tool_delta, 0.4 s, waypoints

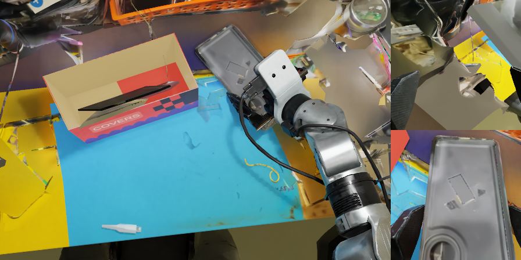R 166 836 228, -47 66 58, 77 0 63, 80. L -349 592 26, 40 59 70, 88 -4 -47, 82. Camera 846, 9 98 17, 100 -9 0

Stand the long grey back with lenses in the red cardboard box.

R496489480496500503493 L500500500500500500500
